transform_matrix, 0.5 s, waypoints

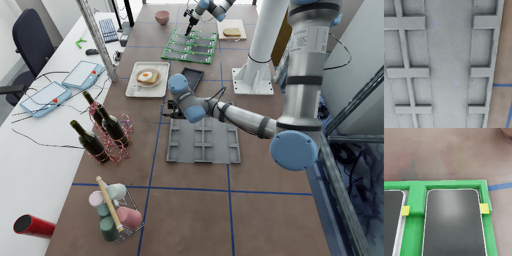R 485 -606 16, 48 -7 -88, -17 -99 -1, 88. L 445 430 171, -1 -35 -94, 100 -1 0, 88. Camera 369 1127 995, 3 -58 -82, -100 -4 -1
right matrix: 0.862 -0.169 0.477 0.485 -0.152 -0.986 -0.073 -0.606 0.483 -0.010 -0.876 0.016; gripper: 0.088
left matrix: 0.012 1.000 -0.007 0.445 0.936 -0.014 -0.351 0.430 -0.351 -0.003 -0.936 0.171; gripper: 0.088

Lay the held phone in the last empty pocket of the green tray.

right matrix: 0.914 -0.161 0.373 0.436 -0.154 -0.987 -0.049 -0.558 0.376 -0.013 -0.926 0.115
left matrix: 0.013 1.000 -0.007 0.445 0.936 -0.014 -0.351 0.430 -0.351 -0.002 -0.936 0.171
